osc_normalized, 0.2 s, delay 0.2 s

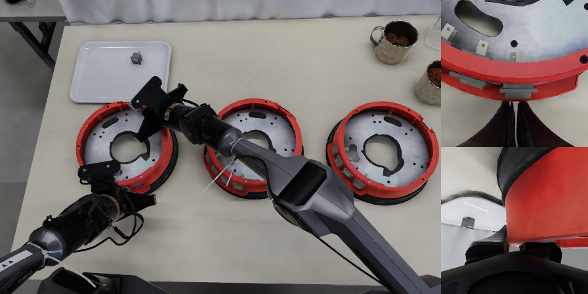R 421 257 67, 45 68 -58, -83 55 0, 13. L 198 277 61, 39 7 -92, 17 -99 -1, 5. Camera 0 1 853, 38 8 -92, 6 -100 -7

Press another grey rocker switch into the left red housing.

[0.001, 0.000, -0.002, 0.000, 0.000, 0.000, 1.00, 0.000, -0.002, -0.002, 0.002, -0.005, 0.001, 0.96]
